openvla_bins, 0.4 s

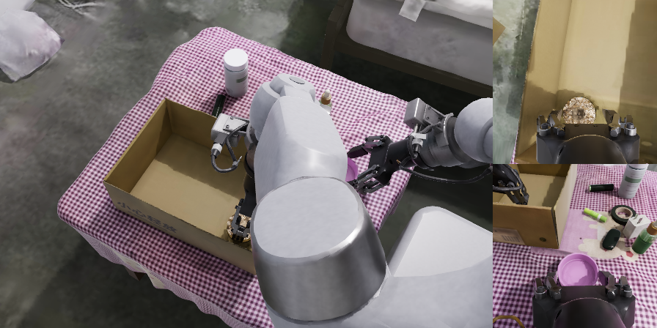R 182 17 969, -61 23 75, 30 -82 49, 68. L -8 114 911, -21 62 75, 29 -70 66, 71. Camera 869, 0 -51 -86

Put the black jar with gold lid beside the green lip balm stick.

126 122 119 128 128 128 157 128 128 128 128 128 128 206
